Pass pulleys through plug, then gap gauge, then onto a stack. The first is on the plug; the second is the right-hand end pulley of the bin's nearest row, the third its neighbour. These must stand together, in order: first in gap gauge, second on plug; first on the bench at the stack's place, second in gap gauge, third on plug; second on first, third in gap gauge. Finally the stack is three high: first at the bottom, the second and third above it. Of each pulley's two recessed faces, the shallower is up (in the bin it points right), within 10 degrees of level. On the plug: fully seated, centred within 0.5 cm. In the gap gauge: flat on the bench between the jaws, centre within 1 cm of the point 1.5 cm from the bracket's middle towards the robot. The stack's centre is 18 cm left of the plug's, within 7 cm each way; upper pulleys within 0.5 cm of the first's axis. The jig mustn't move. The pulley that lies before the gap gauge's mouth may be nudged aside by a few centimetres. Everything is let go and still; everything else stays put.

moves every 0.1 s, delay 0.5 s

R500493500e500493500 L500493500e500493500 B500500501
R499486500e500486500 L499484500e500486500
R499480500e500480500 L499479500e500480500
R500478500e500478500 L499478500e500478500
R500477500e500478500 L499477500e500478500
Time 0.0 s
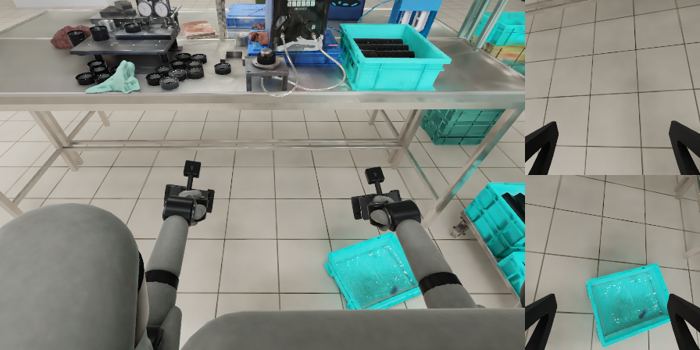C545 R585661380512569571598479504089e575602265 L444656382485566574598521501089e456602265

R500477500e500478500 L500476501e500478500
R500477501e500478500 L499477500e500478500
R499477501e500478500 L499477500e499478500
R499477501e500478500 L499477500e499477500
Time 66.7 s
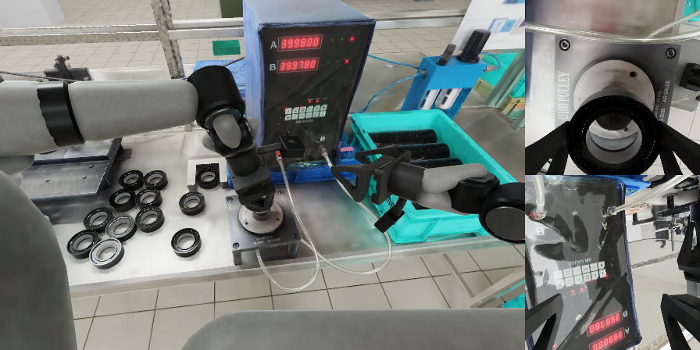C545 R541586346436529571424488437079e610514265 L500604339525597506525500403067e428528289

L502504501
L503506500
L503505500
L503505499
L501506500
L500506500
L500505500
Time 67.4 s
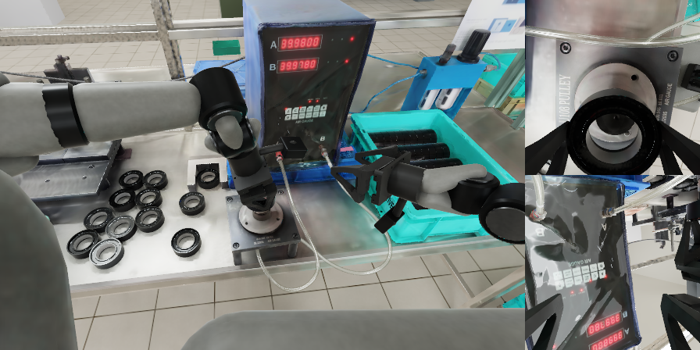C545 R541587346436529571424488437079e610514265 L501606340525597507525500403067e428529290

L500505500
L500505499
L500506499
L500506500
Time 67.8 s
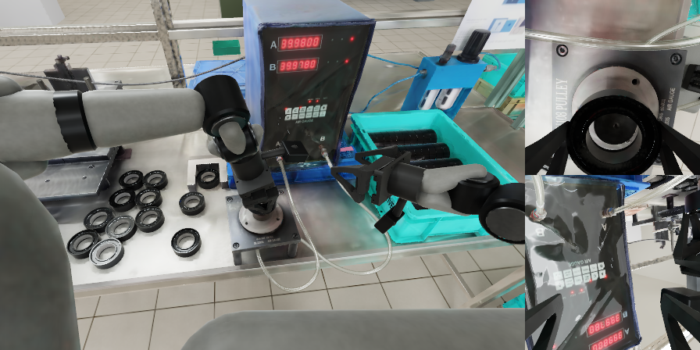C545 R541587346436529571424488437079e611514265 L501608340525597507525500403067e429531290

L500506500
L500506500
L500506500
L500505500
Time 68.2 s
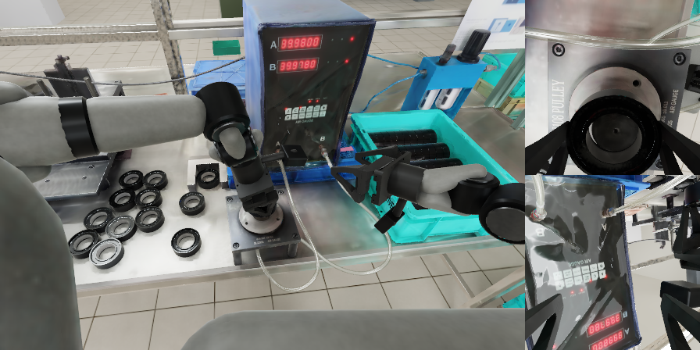C545 R541587346436530571424488437079e611514265 L501610340525597507525500403067e429532291

L500505499
L501506500
L500506500
L500505499
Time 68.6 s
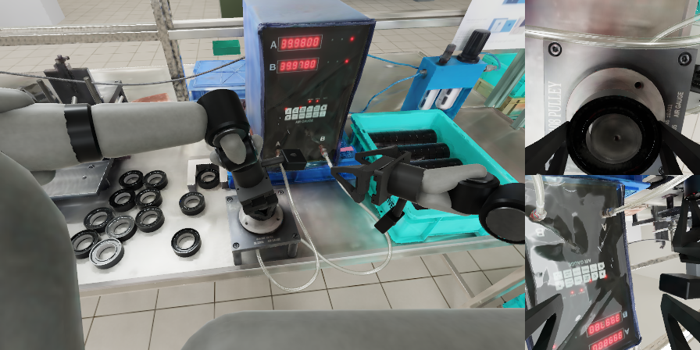C545 R541587346436530571424488437079e611514265 L501613340525597507525500403067e429534291

L500505500
L501504500
L500503499
hold
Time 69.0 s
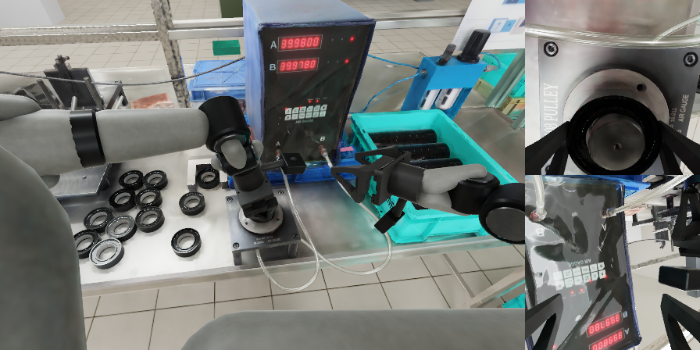C545 R541587346436530571424488437079e611514265 L501616340525597507525500403067e429535291

hold
hold
hold
L500499500500500500518
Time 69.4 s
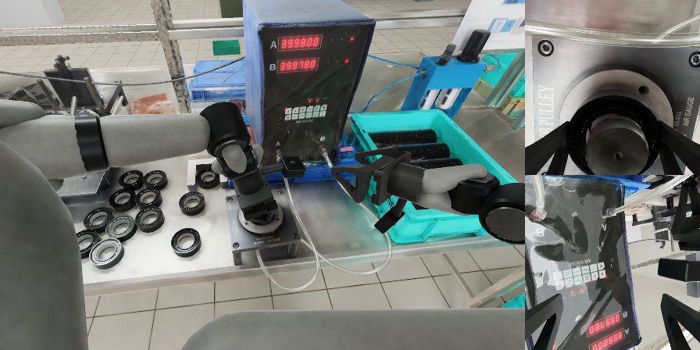C545 R541587346436530571424488437079e611514265 L501617340525597507525500403067e429536291

L500498500500500500518
L500498500500500500515
hold
L500492500
L500485500
